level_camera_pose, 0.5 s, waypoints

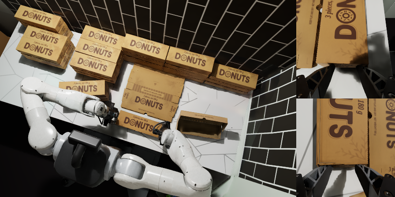R 90 1372 102, -16 96 24, 29 -19 94, 45. L -206 1374 189, 36 93 -12, -30 0 -95, 45. Camera 1412, 0 97 22, 100 0 0
R523843276484596524529481594045 L449843297536593488470500405045

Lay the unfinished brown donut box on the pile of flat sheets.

R518842277483596524530482594045 L453842296537592488470500405045
